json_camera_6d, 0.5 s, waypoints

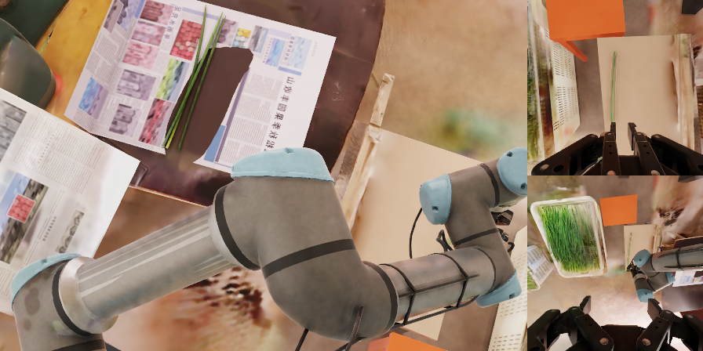R 438 202 738, 18 -16 97, -90 -43 10, 88. L 414 80 1338, 0 29 96, -91 -40 12, 22. Camera 1363, 0 -29 -96
{"right": {"position": [0.438, 0.202, 0.738], "rotation": [-0.397, 0.890, 0.226, -0.899, -0.426, 0.097], "gripper": 0.088}, "left": {"position": [0.414, 0.080, 1.338], "rotation": [-0.415, 0.872, -0.258, -0.910, -0.397, 0.120], "gripper": 0.022}}

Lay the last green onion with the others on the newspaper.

{"right": {"position": [0.438, 0.202, 0.738], "rotation": [-0.397, 0.890, 0.226, -0.899, -0.426, 0.097], "gripper": 0.088}, "left": {"position": [0.426, 0.100, 1.336], "rotation": [-0.419, 0.870, -0.261, -0.908, -0.402, 0.120], "gripper": 0.022}}
